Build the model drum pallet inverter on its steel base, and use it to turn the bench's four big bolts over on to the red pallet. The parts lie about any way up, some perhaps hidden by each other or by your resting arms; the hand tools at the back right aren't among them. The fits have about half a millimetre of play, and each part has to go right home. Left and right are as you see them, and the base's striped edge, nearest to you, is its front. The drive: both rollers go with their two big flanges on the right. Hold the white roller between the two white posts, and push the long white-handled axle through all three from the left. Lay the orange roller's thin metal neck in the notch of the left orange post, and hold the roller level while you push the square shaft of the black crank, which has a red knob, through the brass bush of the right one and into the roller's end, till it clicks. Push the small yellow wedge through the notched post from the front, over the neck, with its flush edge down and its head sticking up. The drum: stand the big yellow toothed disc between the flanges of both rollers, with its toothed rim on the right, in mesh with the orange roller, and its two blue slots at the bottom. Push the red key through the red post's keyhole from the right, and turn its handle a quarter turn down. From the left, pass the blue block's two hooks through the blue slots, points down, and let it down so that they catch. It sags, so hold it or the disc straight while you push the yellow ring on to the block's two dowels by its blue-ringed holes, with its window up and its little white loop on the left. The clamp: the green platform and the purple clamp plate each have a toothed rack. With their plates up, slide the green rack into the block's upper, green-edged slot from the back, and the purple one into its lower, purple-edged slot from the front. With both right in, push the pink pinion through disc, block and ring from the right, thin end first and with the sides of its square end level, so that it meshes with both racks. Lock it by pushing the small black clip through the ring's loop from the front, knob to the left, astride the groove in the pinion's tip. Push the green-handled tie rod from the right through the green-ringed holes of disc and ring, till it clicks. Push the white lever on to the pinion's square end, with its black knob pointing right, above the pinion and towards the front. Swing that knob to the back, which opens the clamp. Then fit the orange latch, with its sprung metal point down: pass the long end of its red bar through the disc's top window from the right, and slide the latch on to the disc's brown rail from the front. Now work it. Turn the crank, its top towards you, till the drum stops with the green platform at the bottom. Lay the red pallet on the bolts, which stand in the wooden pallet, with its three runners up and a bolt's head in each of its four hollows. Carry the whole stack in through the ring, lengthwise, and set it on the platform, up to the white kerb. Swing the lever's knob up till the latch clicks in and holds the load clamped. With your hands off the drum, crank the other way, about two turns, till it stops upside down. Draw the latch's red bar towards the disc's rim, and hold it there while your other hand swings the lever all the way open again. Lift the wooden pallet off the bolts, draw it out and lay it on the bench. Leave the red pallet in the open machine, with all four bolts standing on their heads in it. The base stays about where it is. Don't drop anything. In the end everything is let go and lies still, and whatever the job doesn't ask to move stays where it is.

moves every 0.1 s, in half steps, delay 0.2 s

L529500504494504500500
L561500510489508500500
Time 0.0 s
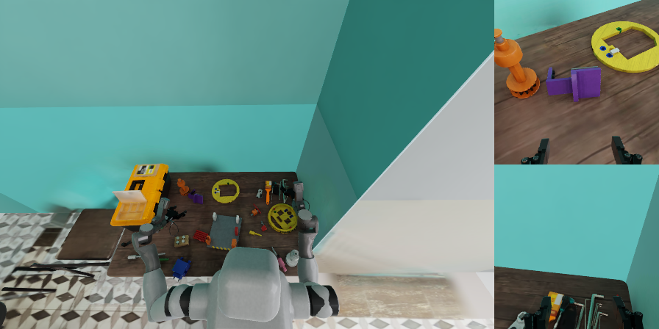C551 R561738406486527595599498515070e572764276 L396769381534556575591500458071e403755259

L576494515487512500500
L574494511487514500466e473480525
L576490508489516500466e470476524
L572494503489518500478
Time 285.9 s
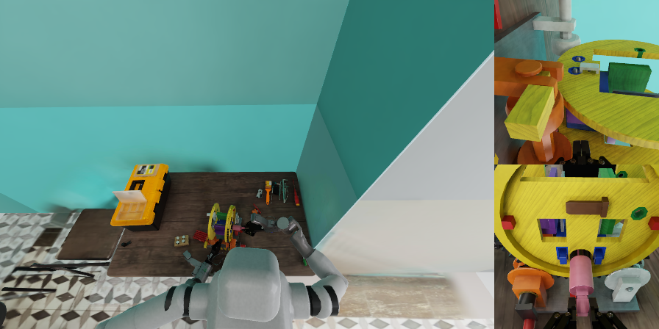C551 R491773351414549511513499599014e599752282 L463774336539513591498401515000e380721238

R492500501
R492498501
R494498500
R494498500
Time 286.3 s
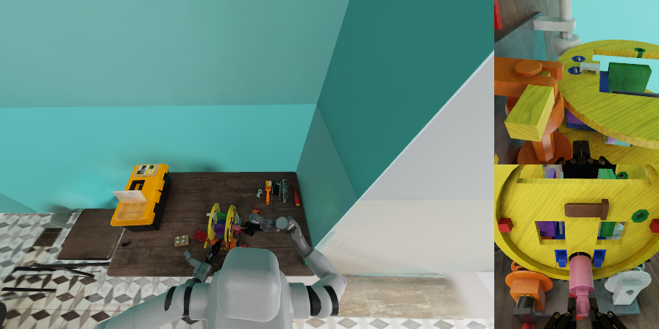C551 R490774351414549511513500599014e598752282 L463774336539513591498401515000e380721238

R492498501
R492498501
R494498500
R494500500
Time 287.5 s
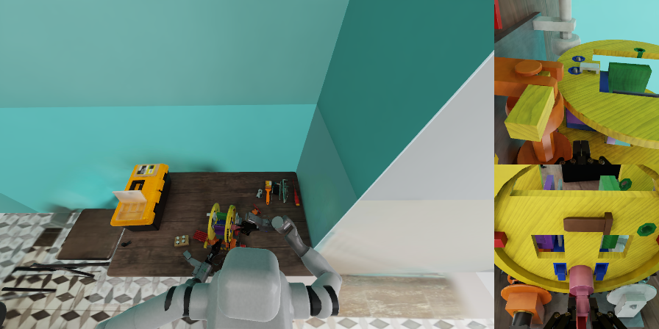C551 R484774352414549511513500599014e595753285 L463774336539513591498401515000e380721238

R492498501
R492498501
R494498500
R494498500
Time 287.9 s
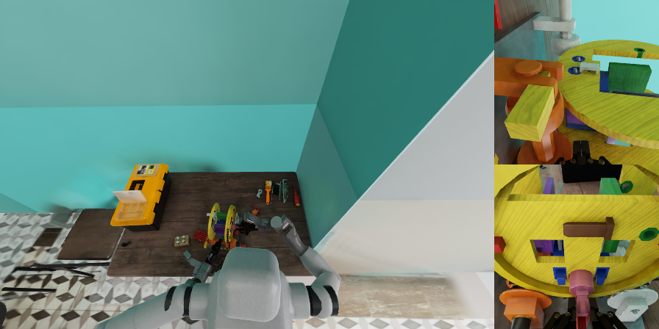C551 R483774352414549511513500599014e593754286 L463774336539513591498401515000e380721238

R492500501
R492498501
R494498500
R494498500
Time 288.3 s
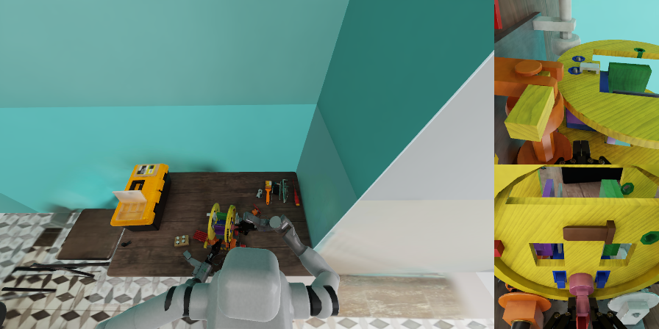C551 R482774352414549511513500599014e593754286 L463774336539513591498401515000e380721238

R492498501
R492498501
R492498501
R494498500
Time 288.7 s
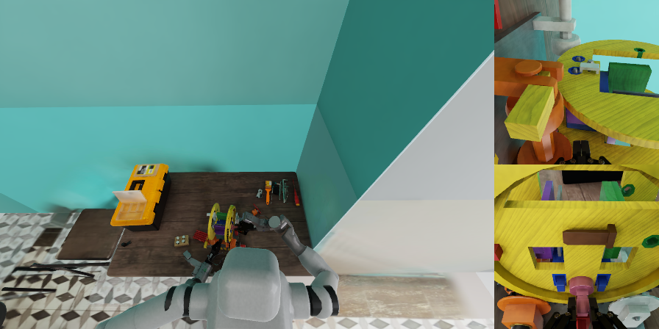C551 R481774353414549511513500599014e592754286 L463774336539513591498401515000e380721238

R494498500
R492500501
R494500500
R500500500
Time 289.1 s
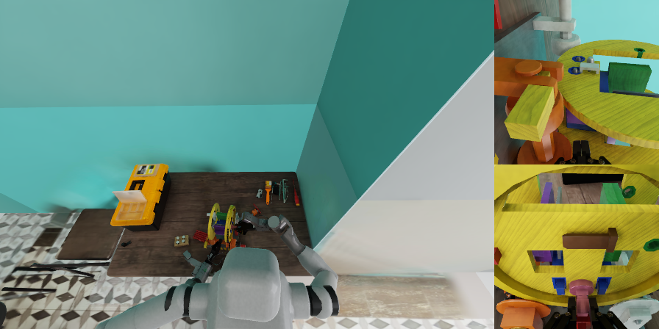C551 R480774353414549511513500599014e591754287 L463774336539513591498401515000e380721238

hold
R502500499
hold
R500500500500500500520
R500500500500500500520
R500500500500500500516
hold
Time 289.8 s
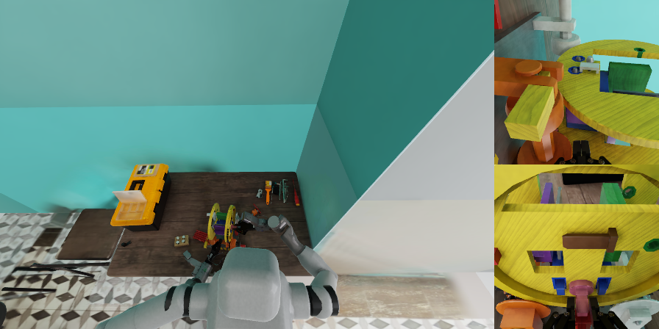C551 R480774353414549511513500599030e591755287 L463774336539513591498401515000e380721238

hold
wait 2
R510494498 L486498473498508507500
R520488497 L474494448501514515500
R525486497 L472498436501518519500
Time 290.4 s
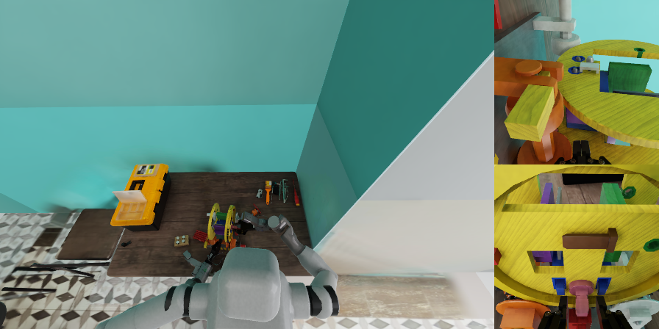C551 R480773352414549511513500599032e592754287 L462773335540513591499401515000e378716242

R541480496 L471500434506520521529
R557470494 L471498432511524524529e483416628
R540480500 L472504442513526525521
R515494501 L475506450516526526505
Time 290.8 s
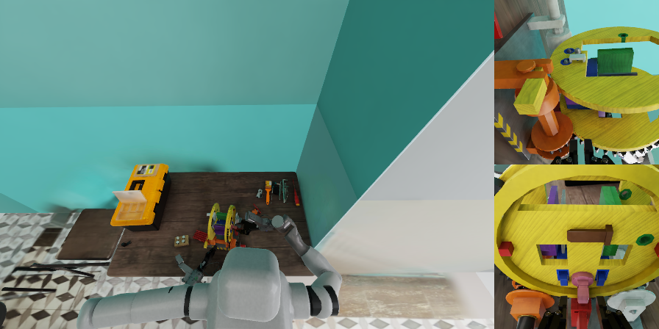C551 R486770351413549511512500599032e595753285 L456771324548514587513401509015e372701254

L474506465518522525500
L474508471518520525500
L475508479520520525500
L474508486520520525500e502484506
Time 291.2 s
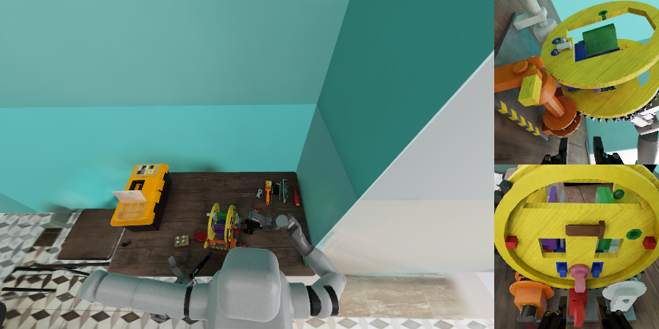C551 R489768352414549511513499599032e598751284 L450770315560512579532406490028e372692271

L471508491520520525500e502482499
L468508499522518524500
L468508501522518526500
L467508504520518527500
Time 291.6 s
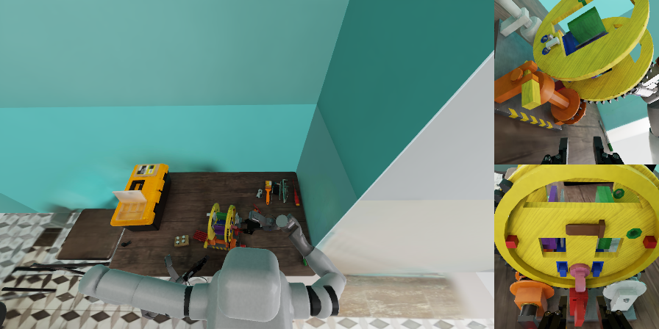C551 R489768351414549511513500599032e598751284 L445772312570512571544415471028e373688274

L465510504519518527500
L465512504517518530500e504476500
L463512505517518530500e502474493
L457508511519514529500
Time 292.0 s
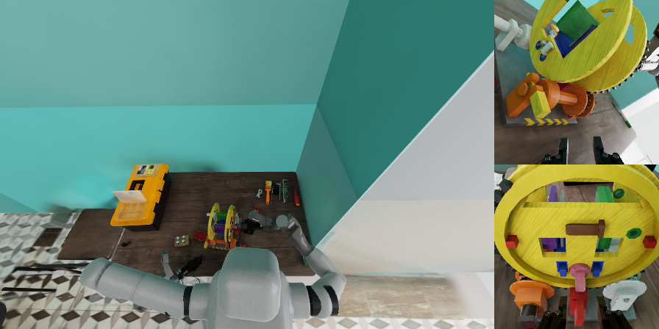C551 R489768351414549511513500599032e598751284 L439774312576517562554430453028e375684278

L455510512517516530500
L459512509515516531500
L456514508514516531500e506472498
L455514506514516531500e505472490
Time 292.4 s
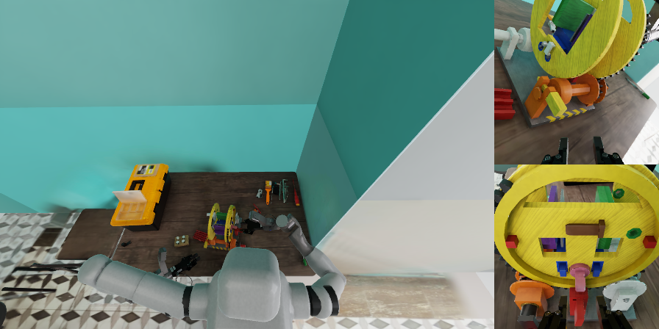C551 R489768351414549511513500599032e598751284 L431776314578526557561450439028e376679280

L448508515516512532500
L450508514514514531500
L450512510512516532500e508472499
L450512508512514534500e505474483
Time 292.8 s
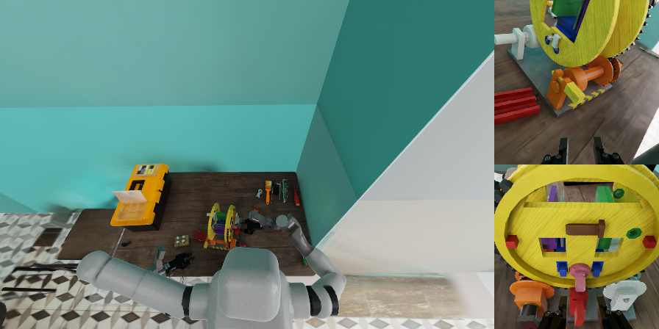C551 R489768351414549511513500599032e598751284 L422778316577538551563470428028e378674281

L450506514513510529500
L457504511509510524500
L464506507508508521500
L479502506504504511500e493490462
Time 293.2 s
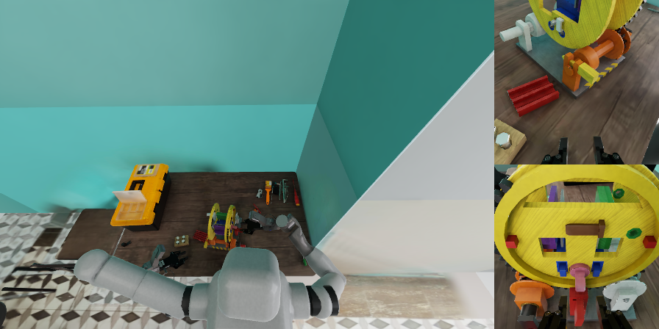C551 R489768351414549511513500599032e598751284 L413780317573551547559489420028e379670280

L482502504503504509500e491490452
L483498511506502511500
L480500509504502511500
L484502504503504509500e495494470
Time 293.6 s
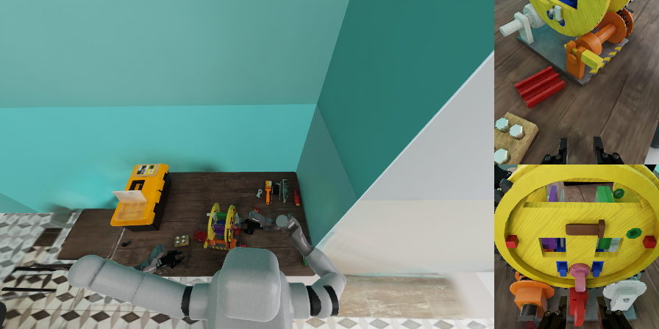C551 R489768351414549511513500599032e598751284 L409781317569556546557496418028e379668275

L484502504503504509500e494498460
L484500508505502509500
L486500507505502507500
L491500503
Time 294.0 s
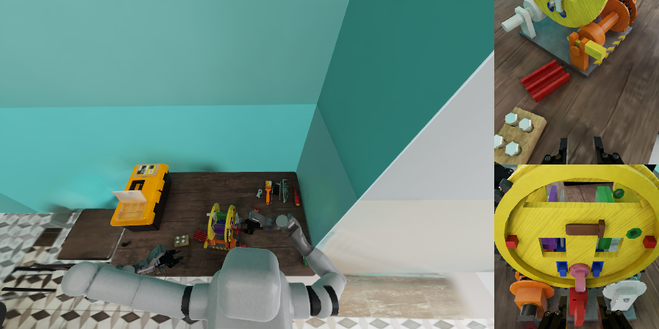C551 R489768351414549511513500599032e598751284 L406782318567559545554502416028e378666271

L494500502e498502482
Le498502482
hold
hold
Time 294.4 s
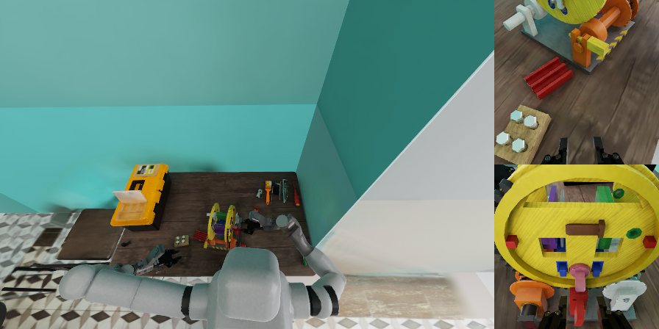C551 R489768351414549511513500599032e598751284 L405782318566560544554503416028e378666270

hold
L477506502504506516500
L455508506508512529500
L442504511510512533500
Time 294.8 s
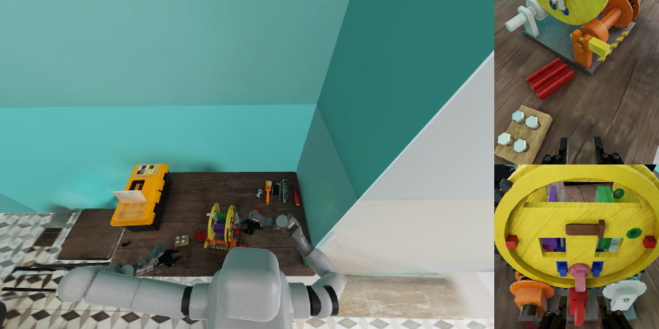C551 R489768351414549511513500599032e598751284 L404783318565562544552506415028e378666268

L442504511510512533500e503488467
L442504511511512534500e501490463
L442500517512512534500
L443500513510514533500
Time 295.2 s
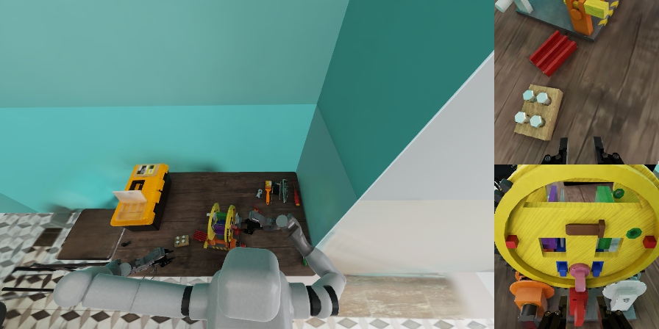C551 R489768351414549511513500599032e598751284 L392785319552574542539523411028e379663265

L440500511508514533500
L438502512508512533500
L440500511508512533500e500498472
L440500511508514533500e499500468
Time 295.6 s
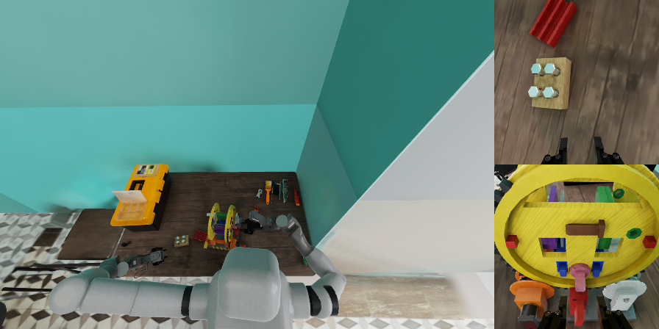C551 R489768351414549511513500599032e598751284 L380786320537583542523536409028e380661262

L441498513510514533500
L442500511509514531500
L441500507507514531500
L439500508506514534500
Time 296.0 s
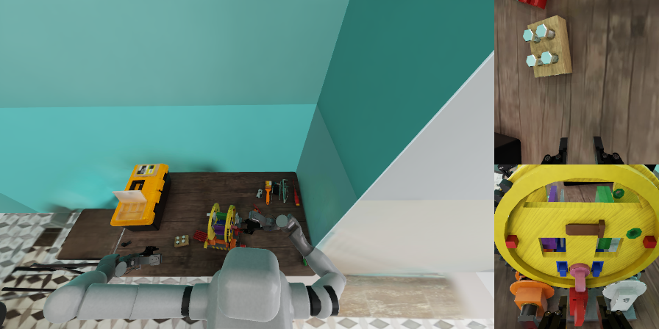C551 R489768351414549511513500599032e598751284 L368787322521587543502544410028e380661258

L439498508506514534500e498506482
L440498509505514532500e497508480
L442498511505514532500
L443500508505516532500
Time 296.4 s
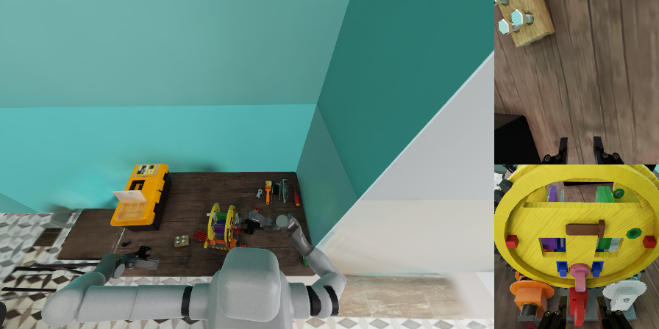C551 R489768351414549511513500599032e598751284 L355787323504589545481545413028e380661257

L443500506503516531500
L441504502503516531500
L443502506503516531500e492516495
L442504504501516532500e491518493
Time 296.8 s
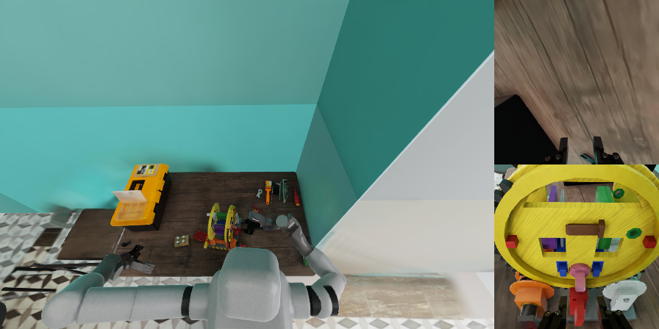C551 R489768351414549511513500599032e598751284 L342786325488586549460541418028e379663256

L441500509503516531500
L443500508503516531500
L444502506502516529500
L468504499500510517500
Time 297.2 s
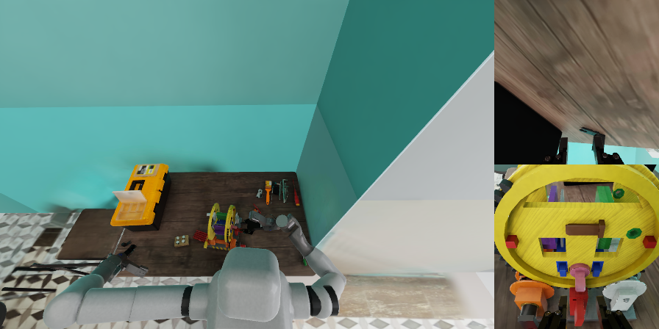C551 R489768351414549511513500599032e598751284 L332786326476582552443532424028e378666256

L470504500499508515500
L467504504501512519500
L468504505500512517500
L482504502500506511500
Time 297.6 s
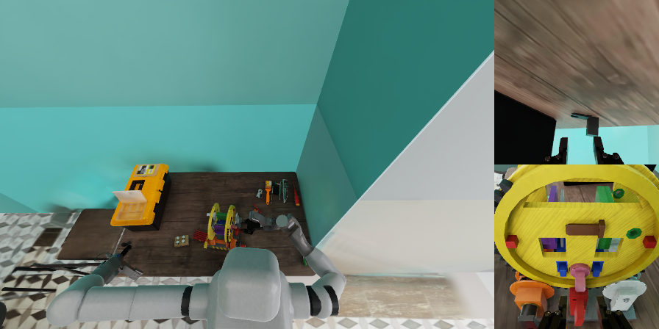C551 R489768351414549511513500599032e598751284 L322787327467576556431521431028e376669257

L485502506501506508500
L488504507501508508500
L486504507502506510500
L488504509501506508500
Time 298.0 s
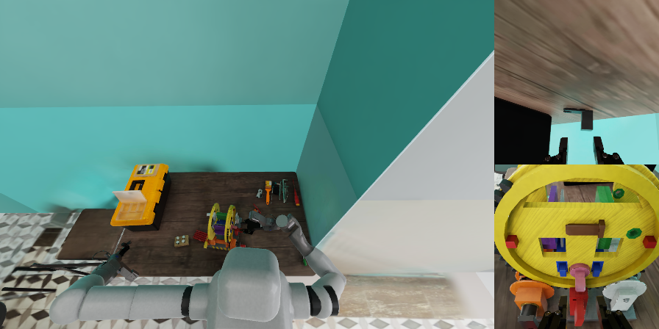C551 R489768351414549511513500599032e598751284 L319787328465574557427516434028e376671258

L490504508499506509500
L488502507499506509500
L491504505500506506500
L495502504
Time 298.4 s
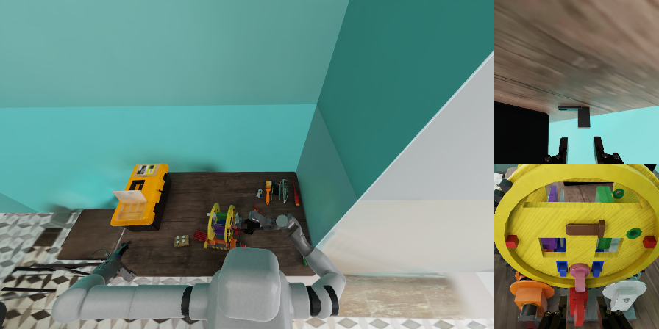C551 R489768351414549511513500599032e598751284 L316788329463572559423511437028e375674259

hold
hold
hold
hold
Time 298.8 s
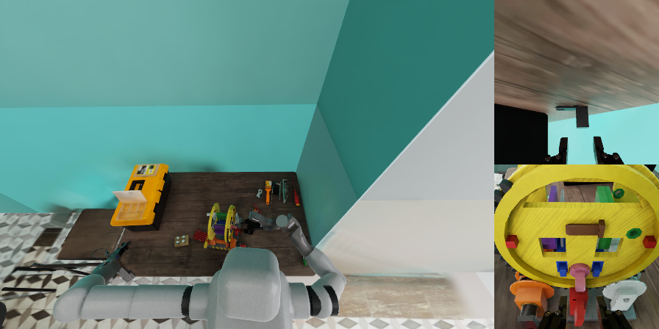C551 R489768351414549511513500599032e598751284 L315788330462571560421510439028e374676259

L493512511
L485522518
L483524519502502499500
L484518514
L487512511
L493510509
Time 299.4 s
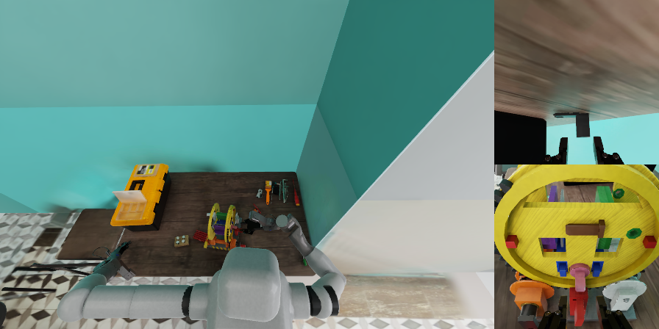C551 R489768351414549511513500599032e598751284 L312792333463570561421510440028e373681260

L495510508
L495510508
L493510511
L493510511
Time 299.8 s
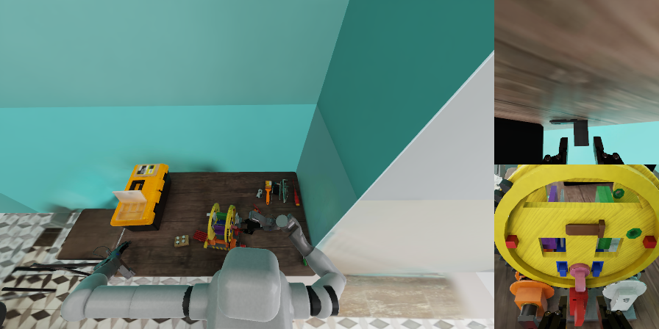C551 R489768351414549511513500599032e598751284 L311794335463570561421510440028e372684260

L496506508
L498500505500500500472
L499498503500502500472
L499496503500500500484
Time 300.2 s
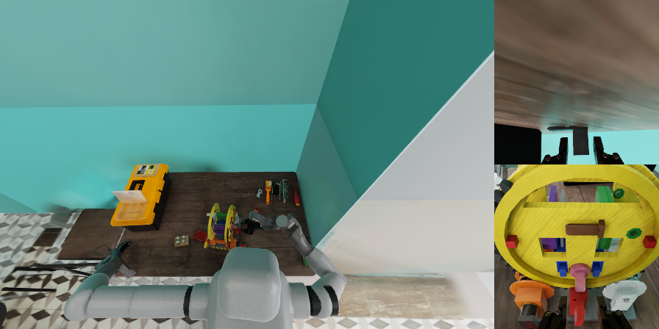C551 R489768351414549511513500599032e598751284 L310796336463571560420510440017e372687260

L501498502500500500486
L501498504500500500486
L501498504502500499486
L501498504
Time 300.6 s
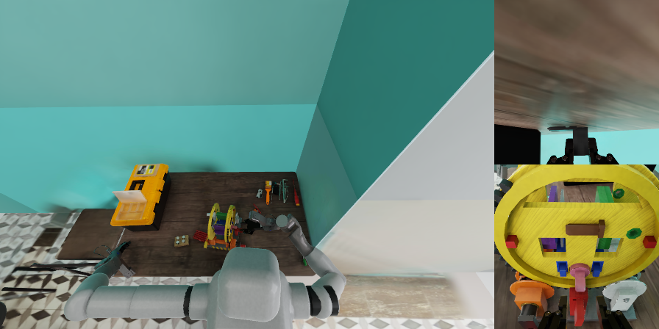C551 R489768351414549511513500599032e598751284 L310796336463571560420509440016e372687260

hold
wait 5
L529468502496498489490
L559436504492496477490
L565430510490496478490
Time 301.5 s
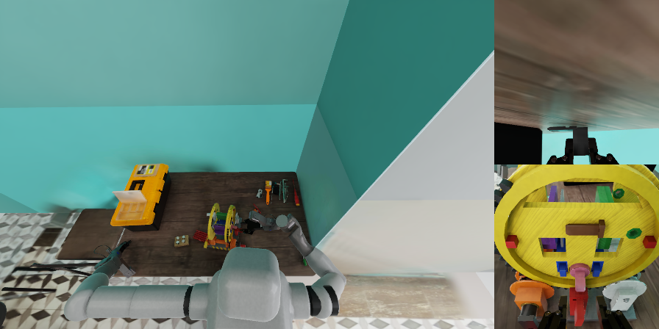C551 R489768351414549511513500599032e598751284 L313795336466573559421513439016e373684260

L564448513491498480490
L567462509492498479490
L565464508492496479490
L567466507490496478490
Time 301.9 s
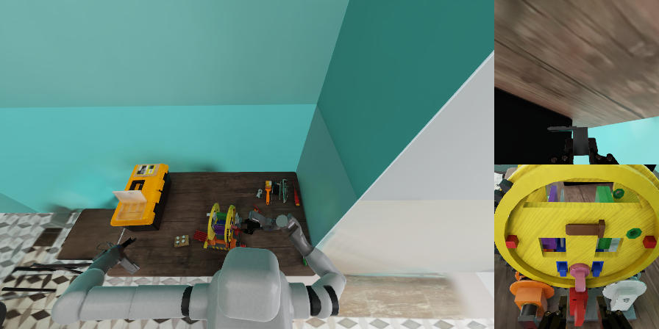C551 R489768351414549511513500599032e598751284 L326784337477582553426521436016e376672258

L563468509491496480490
L563470509491496480490
L567472509489496481490e506492481
L563474509489496483490e501500480
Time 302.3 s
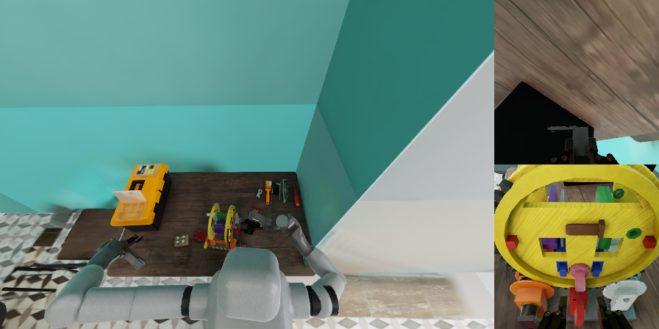C551 R489768351414549511513500599032e598751284 L340779337488588545433527431016e378666256

L567474514492496479490
L570478511490496478490
L563480509489498483490
L562484507487498483490
